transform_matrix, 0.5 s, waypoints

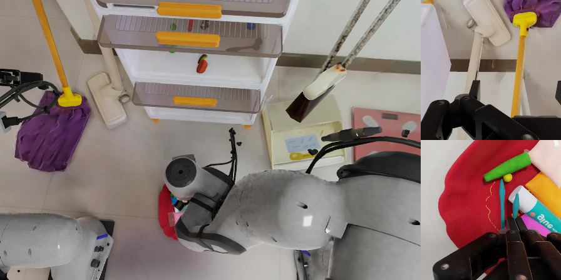R 161 50 27, 0 0 -100, -84 54 0, 5. L 350 440 404, 50 1 -86, -1 100 1, 89. Camera 30 -22 969, 33 2 -94, 7 -100 0
right matrix: -0.543 -0.840 -0.004 0.161 -0.840 0.543 -0.004 0.050 0.005 0.001 -1.000 0.027; gripper: 0.005
left matrix: -0.865 -0.005 0.502 0.350 0.003 1.000 0.015 0.440 -0.502 0.014 -0.865 0.404; gripper: 0.089

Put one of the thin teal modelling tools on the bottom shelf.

right matrix: -0.543 -0.840 -0.004 0.161 -0.840 0.543 -0.004 0.050 0.005 0.001 -1.000 0.071; gripper: 0.000
